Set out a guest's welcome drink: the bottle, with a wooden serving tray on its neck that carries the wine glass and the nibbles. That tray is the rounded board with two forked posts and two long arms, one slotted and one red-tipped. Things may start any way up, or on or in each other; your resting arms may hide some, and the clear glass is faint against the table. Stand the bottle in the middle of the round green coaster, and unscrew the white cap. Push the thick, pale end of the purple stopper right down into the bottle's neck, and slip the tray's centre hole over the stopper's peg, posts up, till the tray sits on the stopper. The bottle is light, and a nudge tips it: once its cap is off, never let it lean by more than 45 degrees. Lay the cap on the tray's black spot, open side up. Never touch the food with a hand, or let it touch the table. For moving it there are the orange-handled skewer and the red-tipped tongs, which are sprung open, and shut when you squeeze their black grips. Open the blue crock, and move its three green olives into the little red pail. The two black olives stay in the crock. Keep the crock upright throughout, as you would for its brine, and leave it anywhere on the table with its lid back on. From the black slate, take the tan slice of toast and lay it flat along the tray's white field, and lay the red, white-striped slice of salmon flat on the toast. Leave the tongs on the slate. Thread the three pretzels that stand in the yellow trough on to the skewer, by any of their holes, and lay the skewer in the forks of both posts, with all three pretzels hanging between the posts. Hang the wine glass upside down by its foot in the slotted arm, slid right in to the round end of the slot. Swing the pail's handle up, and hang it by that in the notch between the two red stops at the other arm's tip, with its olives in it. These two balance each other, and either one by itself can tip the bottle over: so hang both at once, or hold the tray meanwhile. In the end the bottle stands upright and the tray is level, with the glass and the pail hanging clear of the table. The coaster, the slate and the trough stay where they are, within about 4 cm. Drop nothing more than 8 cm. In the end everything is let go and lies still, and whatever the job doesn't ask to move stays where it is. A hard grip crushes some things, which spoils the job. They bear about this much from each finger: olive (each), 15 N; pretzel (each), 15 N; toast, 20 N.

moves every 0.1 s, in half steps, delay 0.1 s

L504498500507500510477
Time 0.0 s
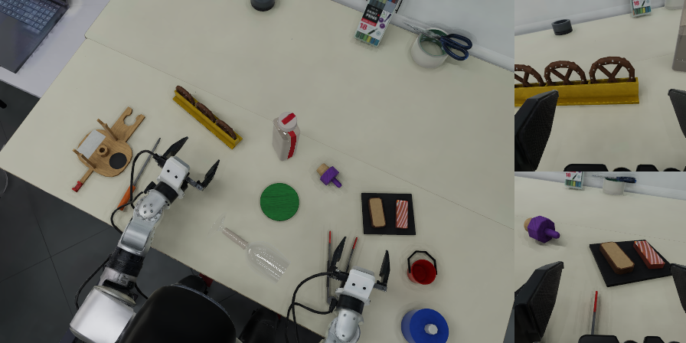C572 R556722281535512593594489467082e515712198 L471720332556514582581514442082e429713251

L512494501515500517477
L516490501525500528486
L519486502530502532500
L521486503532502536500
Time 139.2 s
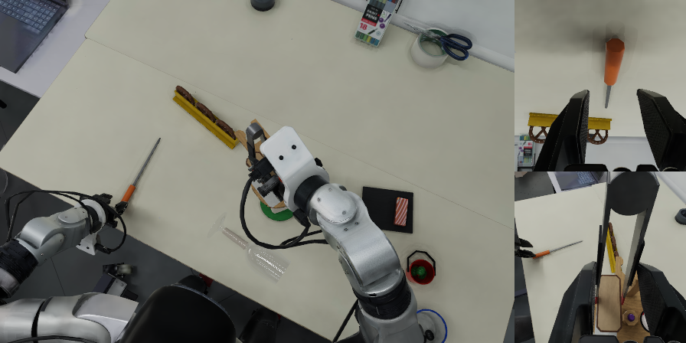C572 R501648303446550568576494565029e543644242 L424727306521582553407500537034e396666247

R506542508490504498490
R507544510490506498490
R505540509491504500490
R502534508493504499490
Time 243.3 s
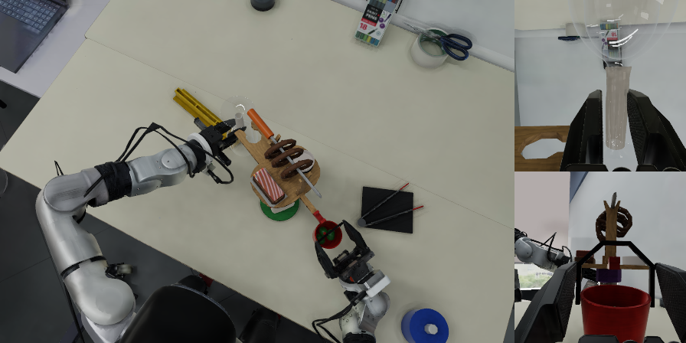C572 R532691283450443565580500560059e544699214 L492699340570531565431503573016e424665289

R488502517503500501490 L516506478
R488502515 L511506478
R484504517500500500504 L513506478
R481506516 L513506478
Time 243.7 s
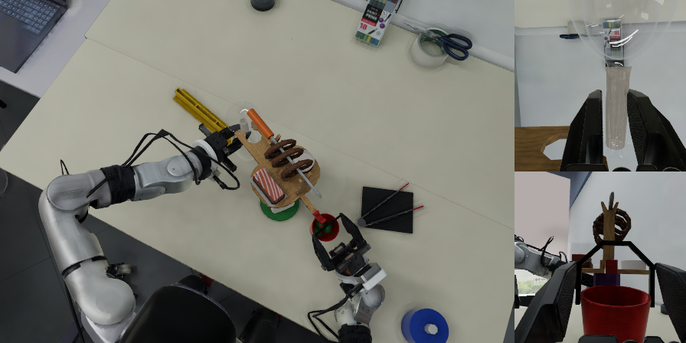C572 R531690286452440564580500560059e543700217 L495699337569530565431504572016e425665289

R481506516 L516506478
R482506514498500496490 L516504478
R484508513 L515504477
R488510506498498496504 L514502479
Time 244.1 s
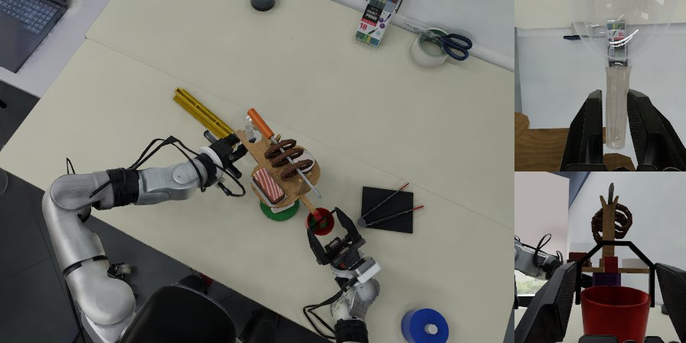C572 R529690288452440564580501560059e542701219 L497700333569531565431504572016e426666290

R493512504 L512500480
R494512501 L511500486
R493512499501498497490 L509504487
R496512500 L508508489
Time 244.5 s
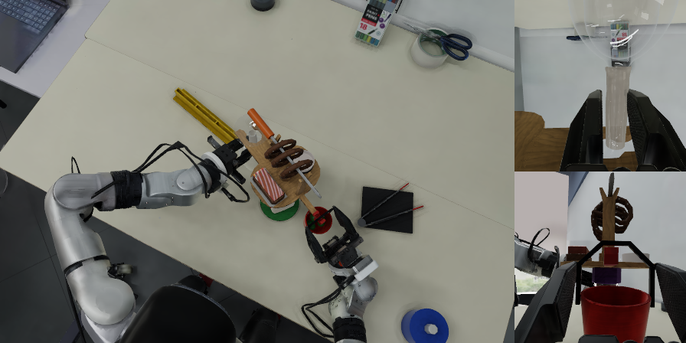C572 R528692289452441565580500560059e541702220 L499700331569531565430504572016e426666290

R496508500502500499504 L504510491
R498504501 L502514495
L500512496
R500500500500500500490 L501510497
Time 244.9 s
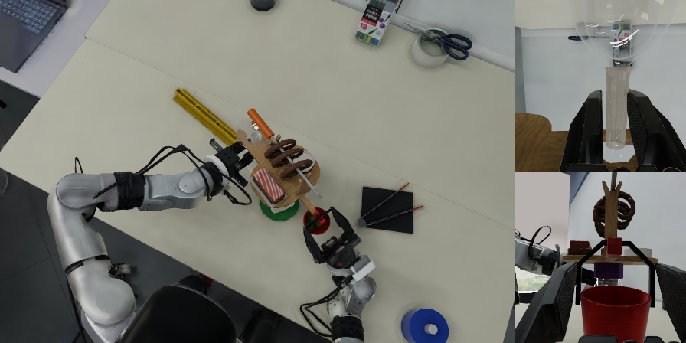C572 R528694289451441565580500560059e540702220 L500701330570530565431504572016e427667290

L499506498
R497498499500500500504 L497506499
L497506499
L497506499
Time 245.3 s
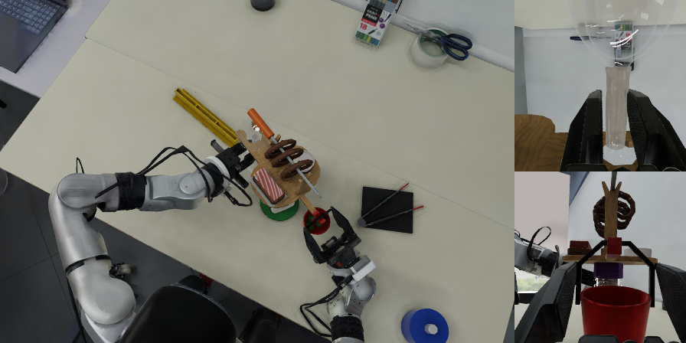C572 R528693289451441564580500560059e540702220 L500701329570530565431504573016e427667290

R499504498499498498490 L497504499
hold
R500504500499500498504
hold
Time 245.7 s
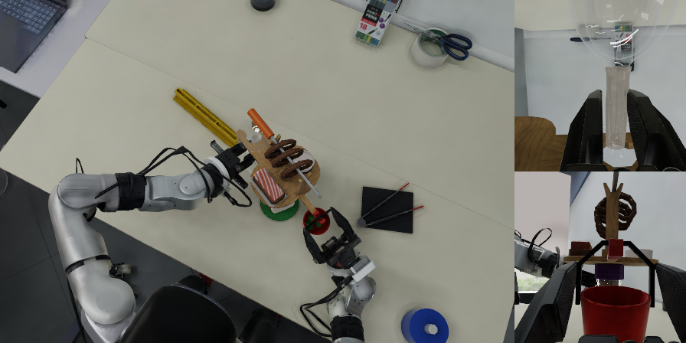C572 R528693289451441564580499560059e540702220 L500702329570530565431503573016e427667290

hold
R500500500500500500515 L498500501500500500520
R500500500500500500515 L500500500500500500520
R500500500500500500510 L500502500500500500516
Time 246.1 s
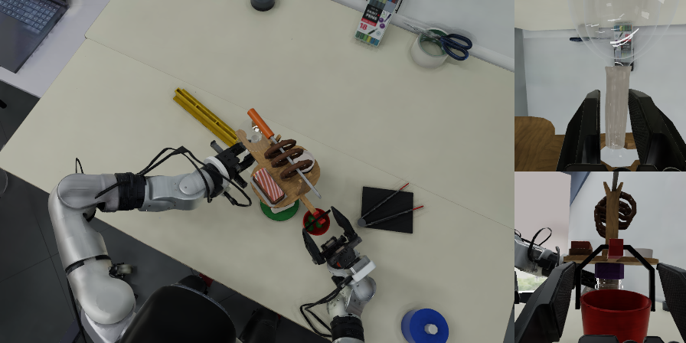C572 R528693289451441564580499560062e540702220 L500701329570530565431503573018e427667290

hold
hold
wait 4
R508500489 L491496491
R518500478 L480492483
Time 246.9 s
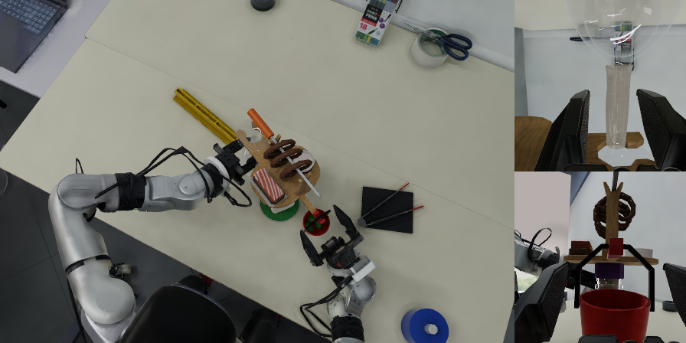C572 R528694289451441564580499560072e540702220 L500701329570530565431503572034e427667290

R527496469 L474490475
R528492468 L477490473
R518492478 L487492480
R512484485 L489494483
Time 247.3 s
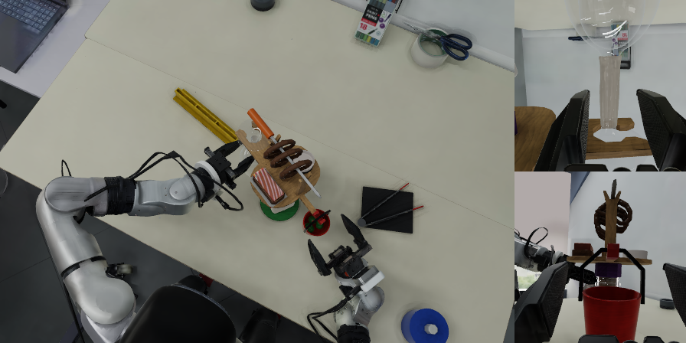C572 R531694285450442565580499560072e542701217 L496700327569530566431503572034e423666288

R510480488 L490496485
R512478487 L488496486
R511482490 L491496487
R512484492 L492496488
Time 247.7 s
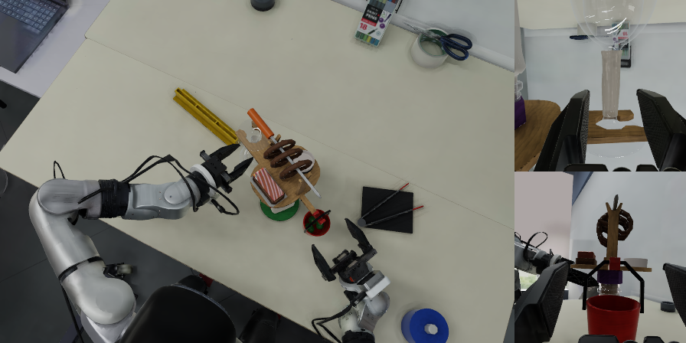C572 R532691282450442564579498561072e544699214 L494699324570530565431503572034e421665287

R512484492 L490498489
R512484492 L490498489
R510486493 L491498491
R507490496 L495500494
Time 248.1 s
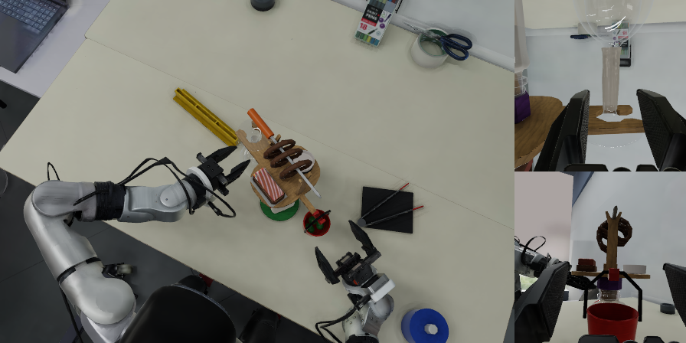C572 R533688281450442564579498561072e545698212 L493698323570530565431503572034e420664286

R506496499 L497502495
R506498499
R506498499
R506500499
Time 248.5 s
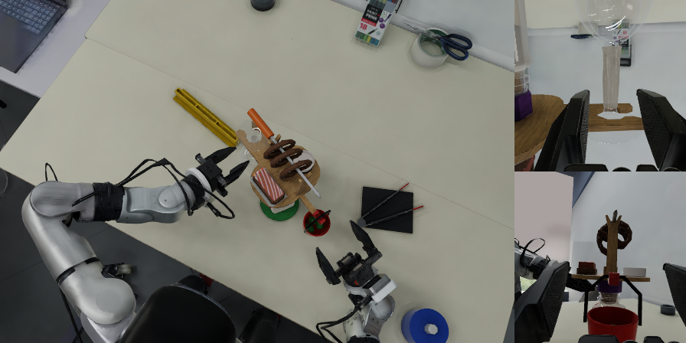C572 R534687280450441564579498561072e545697211 L492698322570530565431503572034e419664286

R504498500
hold
hold
hold
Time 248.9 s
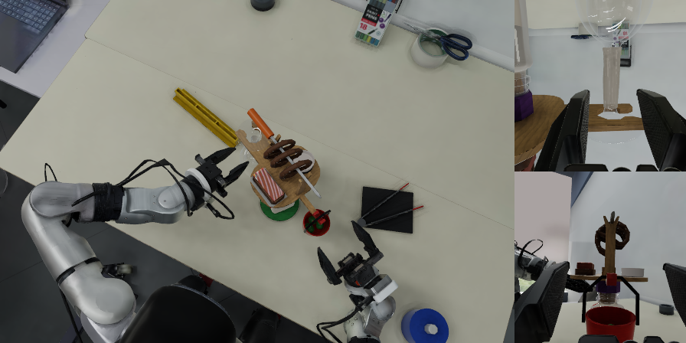C572 R534687280451441564580499561072e546697211 L492698322570530565431503572034e419664286

hold
hold
hold
hold
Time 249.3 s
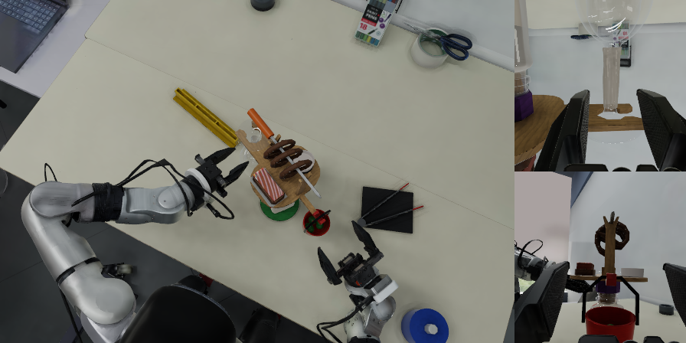C572 R534687280451441564580499561072e546697211 L492698322570530565431503572034e419664286

hold
hold
hold
hold
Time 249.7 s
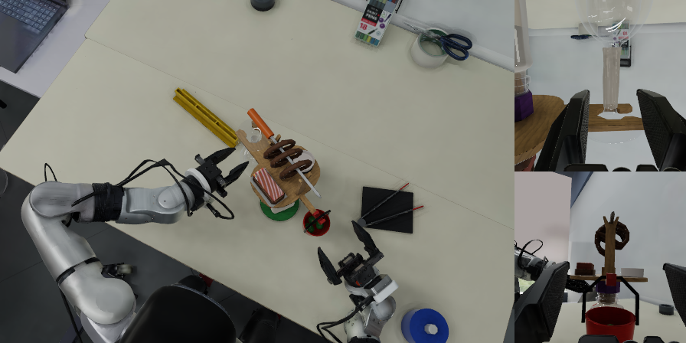C572 R534687280451441564580499561072e546697211 L492698322570530565431503572034e419664286

hold
hold
hold
hold
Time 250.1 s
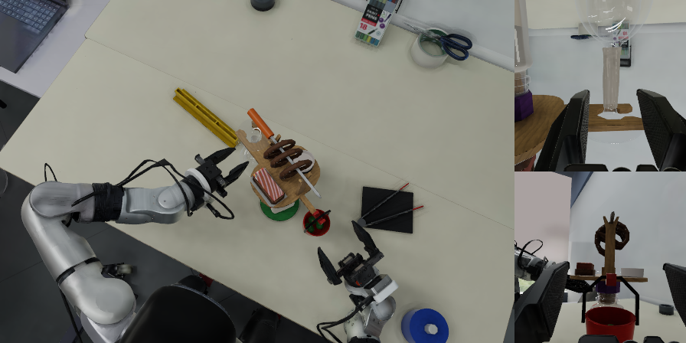C572 R534687280451441564580499561072e546697211 L492698322570530565431503572034e419664286

done
